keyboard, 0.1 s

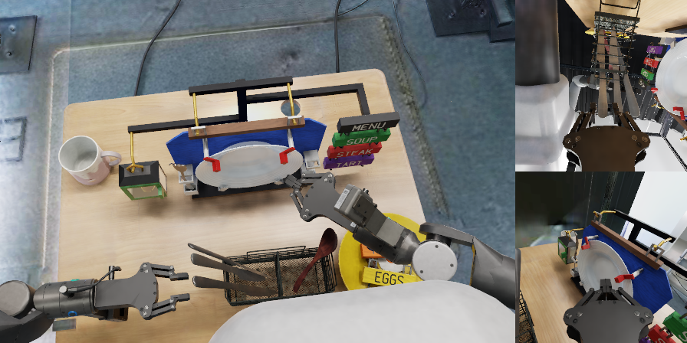R 55 688 249, -80 17 58, 53 -26 81, 0. L -126 737 77, 99 9 11, -12 11 99, 27. Camera 912, 0 93 36, 100 0 0

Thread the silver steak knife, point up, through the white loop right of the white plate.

L> d4 f1
